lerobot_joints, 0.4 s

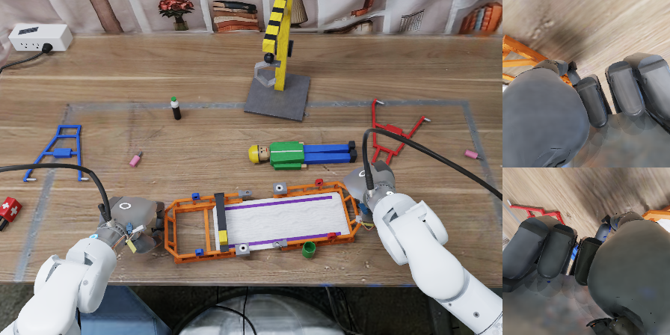R joints -63 -47 -27 -129 -80 -19 56, 444 -209 39, 2 -29 -96, -100 -2 -2, 3, tips -29 -162 221, -27 -172 222, -10 -145 132, 11 -149 125, 27 -153 115. L joints 86 64 13 -136 45 35 -20, 396 219 41, 7 -17 -98, 99 16 4, 4, tips -22 158 228, -24 170 229, -4 146 139, 19 148 135, 33 153 123. Camera 38 34 879, 52 -1 -86, -2 -100 0
{"right_j1.pos": -63.2, "right_j2.pos": -46.9, "right_j3.pos": -27.5, "right_j4.pos": -128.9, "right_j5.pos": -80.0, "right_j6.pos": -19.1, "right_j7.pos": 55.9, "right_grip.pos": 4, "right_thumb_x.pos": -29.2, "right_thumb_y.pos": -162.1, "right_thumb_z.pos": 221.2, "right_index_x.pos": -26.6, "right_index_y.pos": -172.0, "right_index_z.pos": 222.5, "right_middle_x.pos": -9.8, "right_middle_y.pos": -145.2, "right_middle_z.pos": 131.7, "right_ring_x.pos": 10.7, "right_ring_y.pos": -148.8, "right_ring_z.pos": 125.1, "right_little_x.pos": 26.9, "right_little_y.pos": -153.3, "right_little_z.pos": 115.1, "left_j1.pos": 86.0, "left_j2.pos": 64.1, "left_j3.pos": 12.7, "left_j4.pos": -135.7, "left_j5.pos": 44.9, "left_j6.pos": 34.7, "left_j7.pos": -19.8, "left_grip.pos": 4, "left_thumb_x.pos": -21.8, "left_thumb_y.pos": 158.3, "left_thumb_z.pos": 228.2, "left_index_x.pos": -23.6, "left_index_y.pos": 169.6, "left_index_z.pos": 228.7, "left_middle_x.pos": -3.8, "left_middle_y.pos": 145.7, "left_middle_z.pos": 139.1, "left_ring_x.pos": 18.5, "left_ring_y.pos": 147.7, "left_ring_z.pos": 135.1, "left_little_x.pos": 32.7, "left_little_y.pos": 152.7, "left_little_z.pos": 122.8}

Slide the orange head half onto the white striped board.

{"right_j1.pos": -63.2, "right_j2.pos": -46.9, "right_j3.pos": -27.5, "right_j4.pos": -128.9, "right_j5.pos": -80.0, "right_j6.pos": -19.1, "right_j7.pos": 55.9, "right_grip.pos": 0, "right_thumb_x.pos": -29.3, "right_thumb_y.pos": -161.8, "right_thumb_z.pos": 221.5, "right_index_x.pos": -26.5, "right_index_y.pos": -171.8, "right_index_z.pos": 222.3, "right_middle_x.pos": -9.8, "right_middle_y.pos": -145.2, "right_middle_z.pos": 131.7, "right_ring_x.pos": 10.7, "right_ring_y.pos": -148.8, "right_ring_z.pos": 125.1, "right_little_x.pos": 26.9, "right_little_y.pos": -153.3, "right_little_z.pos": 115.1, "left_j1.pos": 82.9, "left_j2.pos": 62.7, "left_j3.pos": 16.4, "left_j4.pos": -136.3, "left_j5.pos": 47.4, "left_j6.pos": 36.2, "left_j7.pos": -21.9, "left_grip.pos": 0, "left_thumb_x.pos": -21.9, "left_thumb_y.pos": 158.0, "left_thumb_z.pos": 228.4, "left_index_x.pos": -23.6, "left_index_y.pos": 169.5, "left_index_z.pos": 228.7, "left_middle_x.pos": -3.8, "left_middle_y.pos": 145.7, "left_middle_z.pos": 139.1, "left_ring_x.pos": 18.5, "left_ring_y.pos": 147.7, "left_ring_z.pos": 135.1, "left_little_x.pos": 32.7, "left_little_y.pos": 152.7, "left_little_z.pos": 122.8}
